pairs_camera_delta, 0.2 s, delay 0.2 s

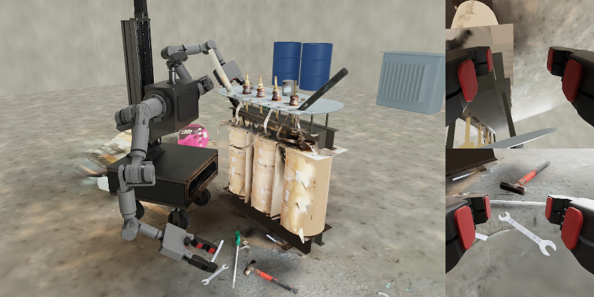R -46 555 1693, 86 45 23, 1 44 -90, 106. L 149 -322 2319, 51 85 11, 75 -51 42, 106. Camera 1199, 0 -94 -34

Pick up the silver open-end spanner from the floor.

R: position x=+1 y=+3 z=+5 rotation rx=-0.7 ry=-0.8 rz=-0.1 | L: position x=+0 y=+0 z=+0 rotation rx=-0.1 ry=-0.1 rz=+0.0
